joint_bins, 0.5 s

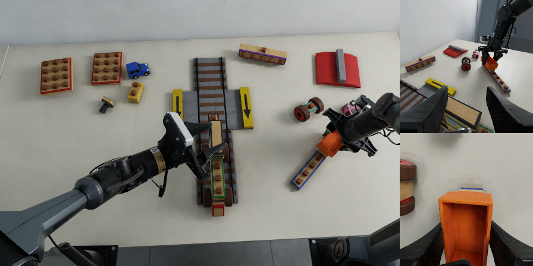R joints -17 103 -56 15 45 18, 317 -361 47, 14 15 -98, -70 -69 -20, 55. L joints -35 85 -33 44 -38 -31, 261 -2 210, 46 -85 -25, -88 -48 -1, 55. Camera -25 34 827, 43 -1 -90, -3 -100 0

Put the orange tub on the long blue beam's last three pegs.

127 118 124 132 123 127 51 128 128 128 128 128 128 143
